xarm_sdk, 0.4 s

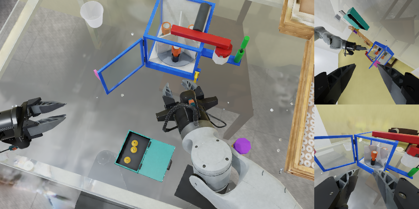R 431 3 114, 77 49 -40, 55 -83 3, 38. L 278 259 124, 55 -83 -2, 68 46 -58, 54. Camera 123 -42 834, 32 10 -94, 30 -95 0
right.set_servo_cartesian([430.8, 2.8, 114.5, 175.8, -66.1, 37.2])
right.set_gripper_position(413)
left.set_servo_cartesian([277.8, 258.8, 123.7, -92.1, 54.9, -148.2])
left.set_gripper_position(586)

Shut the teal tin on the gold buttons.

right.set_servo_cartesian([375.9, -20.8, 104.0, 174.8, -63.0, 53.3])
right.set_gripper_position(414)
left.set_servo_cartesian([277.7, 258.8, 123.6, -92.0, 54.9, -148.1])
left.set_gripper_position(603)
